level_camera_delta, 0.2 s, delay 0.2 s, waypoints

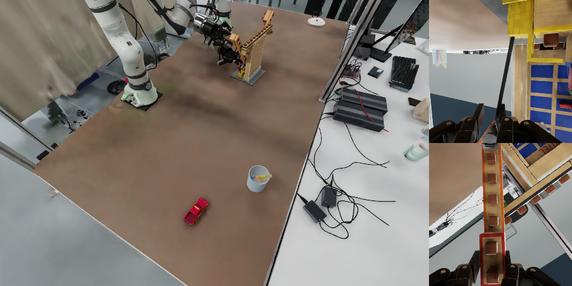R 89 534 1059, 85 18 -50, 50 -57 65, 36. L 148 716 1138, 56 4 -83, 83 0 56, 24. Camera 850, -1 82 58, 100 1 0

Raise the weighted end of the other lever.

R495512491515503481501 L515506514501497501500
